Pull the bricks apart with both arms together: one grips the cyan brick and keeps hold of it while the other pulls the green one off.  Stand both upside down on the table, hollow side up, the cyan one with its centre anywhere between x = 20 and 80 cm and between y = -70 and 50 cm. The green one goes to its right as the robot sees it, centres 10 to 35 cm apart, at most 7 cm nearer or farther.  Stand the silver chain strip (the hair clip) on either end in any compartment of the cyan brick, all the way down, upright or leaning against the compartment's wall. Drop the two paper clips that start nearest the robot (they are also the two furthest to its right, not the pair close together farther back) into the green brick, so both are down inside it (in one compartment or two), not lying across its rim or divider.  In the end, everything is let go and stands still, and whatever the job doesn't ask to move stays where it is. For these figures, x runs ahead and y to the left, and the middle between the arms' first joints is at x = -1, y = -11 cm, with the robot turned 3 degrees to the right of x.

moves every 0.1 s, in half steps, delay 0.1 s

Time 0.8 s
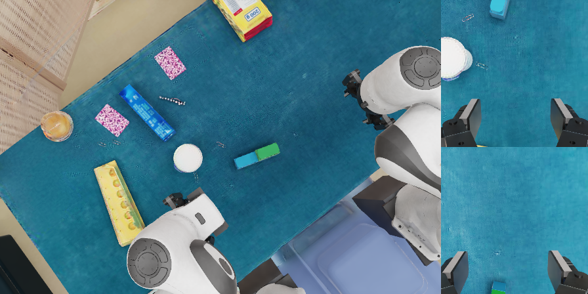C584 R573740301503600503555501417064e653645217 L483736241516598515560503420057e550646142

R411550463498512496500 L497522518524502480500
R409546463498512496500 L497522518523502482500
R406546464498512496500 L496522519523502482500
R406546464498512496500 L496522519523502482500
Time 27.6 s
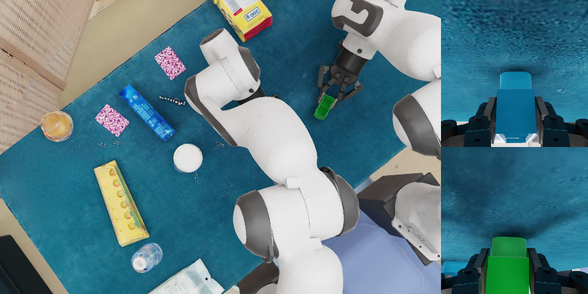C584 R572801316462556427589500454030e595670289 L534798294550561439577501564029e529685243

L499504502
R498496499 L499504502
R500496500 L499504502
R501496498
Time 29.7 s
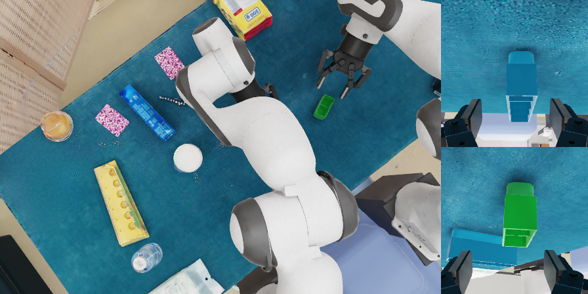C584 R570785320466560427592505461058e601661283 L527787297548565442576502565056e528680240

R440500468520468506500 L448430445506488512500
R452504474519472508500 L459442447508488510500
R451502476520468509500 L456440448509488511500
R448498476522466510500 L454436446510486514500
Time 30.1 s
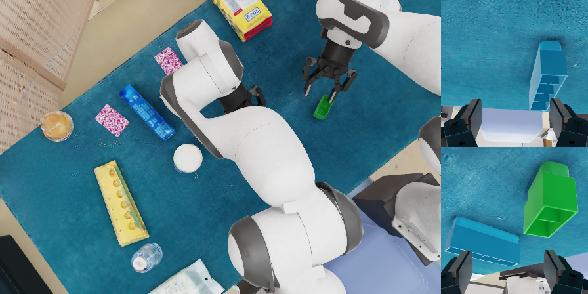C584 R560783315476566429597510477058e600658277 L517778293546571447573504568056e526670233

R457498482519470511500 L462444449509488511500
R449496479521468512500 L459440447509488511500
R446496480524466512500 L454438446511488512500
R454498482519470511500 L464446450509488511500
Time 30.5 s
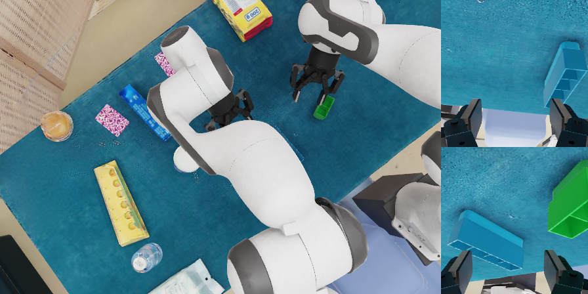C584 R554782313483571432599515491058e599657274 L509772290543576451569506572056e526664228

R449498479520468509500 L459444450509488511500
R444498478522466510500 L454444446511486512500
R453500484519470511500 L462452449509488511500
R446500480519466511500 L457452446511488512500
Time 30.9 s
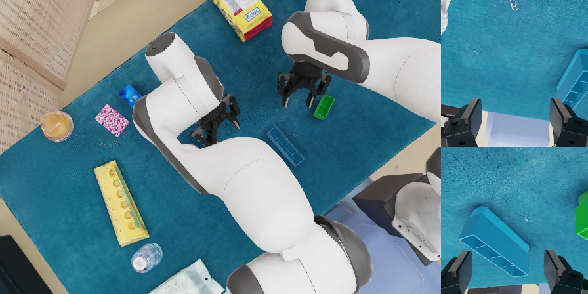C584 R546781310490578438598518507058e599655270 L500765286539581457565508575056e525657220

R444502478522464510500 L453452445512486514500
R451504483518468510500 L462460449510488510500
R446508480520466509500 L457460446512486511500
R442510479520464509500 L451460444514486512500
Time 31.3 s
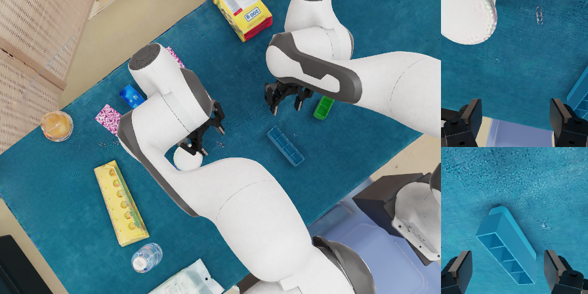C584 R539780306496583445595521524058e599654266 L490759282535586463561509579056e524652213

R450512485518468510500 L459468450512488511500
R446514480518468510500 L454468446514486512476
R442518479520464509500 L448470445512486514476
R449516482519468508500 L461476448512488511479
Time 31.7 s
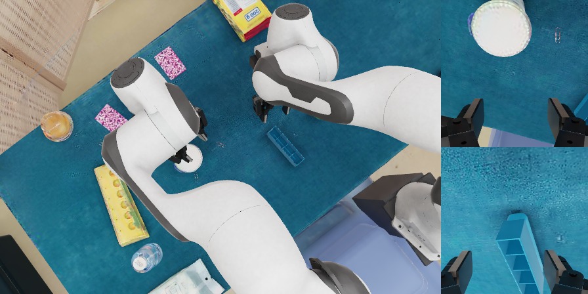C584 R531781303500588453589521540058e597653263 L480754278529591470556510582048e523648206

R446520477519466508472 L457476446512486511488
R441524473520464509472 L451476444514486512500
R449524479517468507475 L459482450512488511500
R447530475519466508485 L454480446514486512500
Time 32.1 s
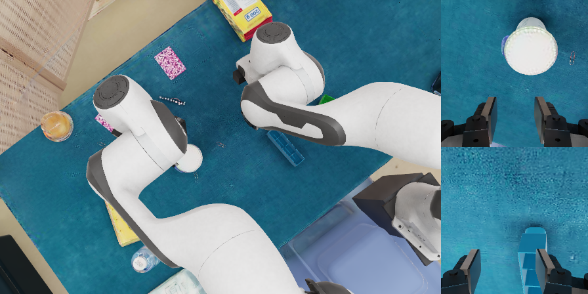C584 R523782298503593464580519557036e596653259 L468750273522595477550510586032e522645198

R444536476519464508495 L450480446515486513500
R450536480517468507500 L461484451514488512500
R448542476518468505500 L458482449514486512500
R445546474520464506500 L453480448515486513500
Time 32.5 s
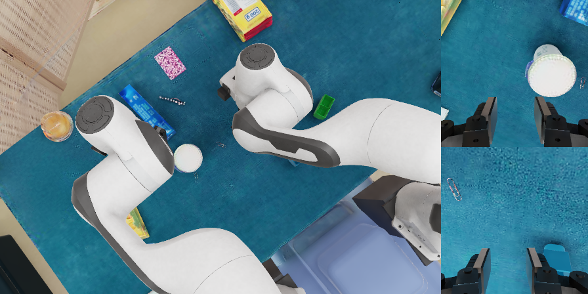C584 R516784294503596472571517568030e594654256 L459747269515597483545509589032e521644192

R452544479518468505500 L463484452513488509500
R447546475518466505500 L458484451515488510500
R442548474521464505500 L452484450515486513500
R448544481517468504500 L462488454512488511500
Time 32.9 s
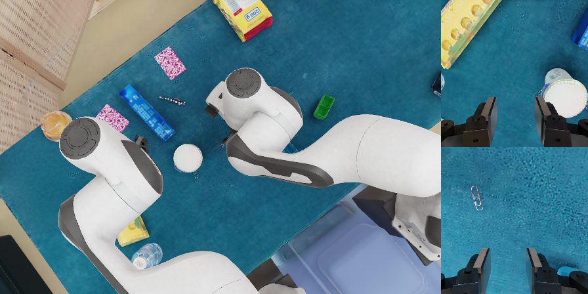C584 R509787290503598483560512579030e591655254 L448744264507599490539507592032e521642187

R448548481517468504500 L464488453512488511500
R448550483517470504500 L468490456513488509500
R452552489517472504500 L470492459511490508500
R458548490513476502500 L482496463511492505500
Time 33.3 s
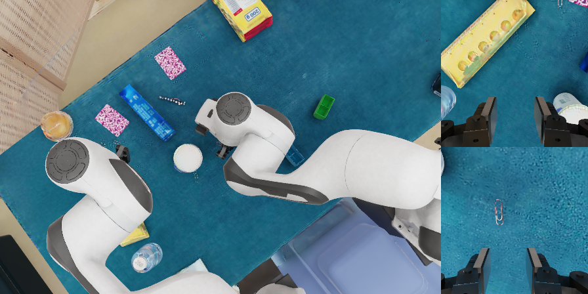C584 R503790286501600492548506588030e588657251 L438741260500600495534505594032e520642182

R469552496510482500500 L490498469508492503500
R479552502507486500500 L499502473508494503500
R483552507506488499500 L504502476506494502500
R487550508504490498500 L506504477506496499500
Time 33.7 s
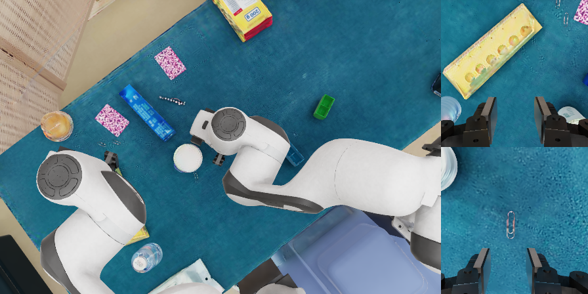C584 R500794284500600497541503591030e585659249 L433739257496600498531503595032e520641180

R488548506504490498500 L506504477506496499500
R487546505503490499500 L506504477506496499500
R486546503503492499500 L506504477506496499500
R486544503503492499500 L509504477506496499500
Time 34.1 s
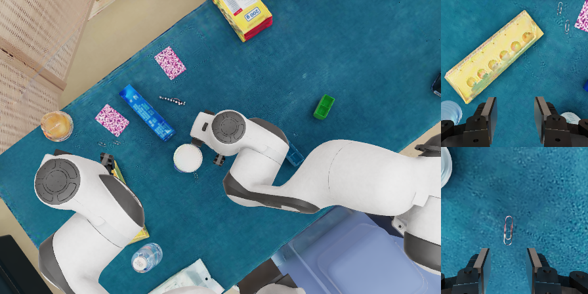C584 R500797285499600499539501592030e583660249 L431739256494600499529503596032e520641179

R488540504501492498500 L512506479
R489534505501494498500 L516508480
R489528505501494498500 L518508481
R489526505 L520508482
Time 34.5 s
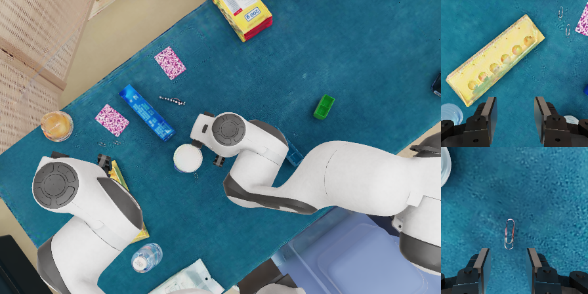C584 R500799284499600500538501593030e582662249 L430738256493600500529502596032e520641179

R489526505 L520508482
R491526503 L516506484
R491524503 L512504489
R491518503 L508500496
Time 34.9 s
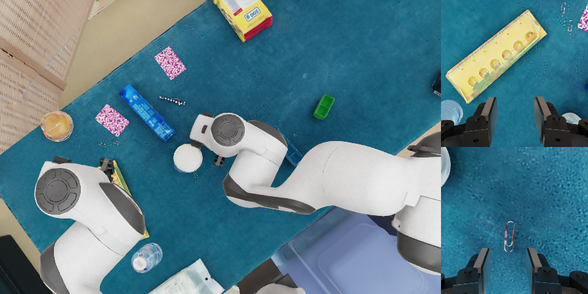C584 R499801285499600500537500593030e581662249 L432740254494600501528501596032e521641177

R493510503 L504500501
R496502502 L502500504
L499500504
R500494500 L498500503
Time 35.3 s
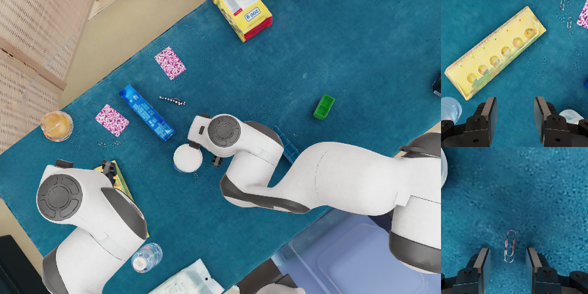C584 R498803285500600501535499594030e579664250 L433739253495600502528500596032e521641175

R503494499 L496500502
R504496498 L494500501
R505496496 L494500501
R505496496 L494500501
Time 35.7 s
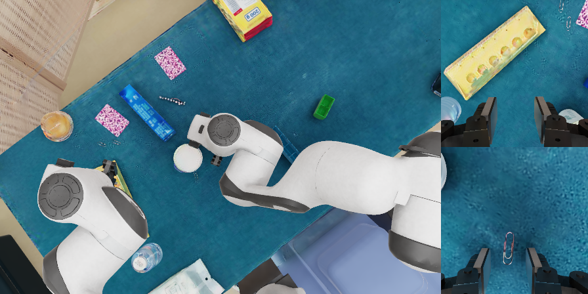C584 R498803285500600500536500593030e579665250 L433739253495600502528500596032e521641175

R505496496 L494500501
R504496498 L496500502
R504496498 L496500502
R504498498 L496500502
R501502498 L496500502
R501504498 L496500502
R500508500498502499500
R500510500
R497514501
R496516502500504500500
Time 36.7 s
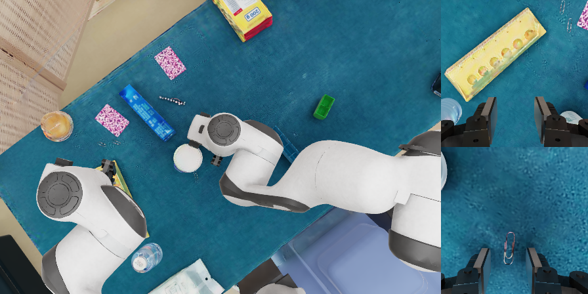C584 R498803285500600500536500593030e579665250 L433740254494600501528500596032e521641176

R494518501
R494518501
R494518501
R494518501
R493516503
R493516503500502500470
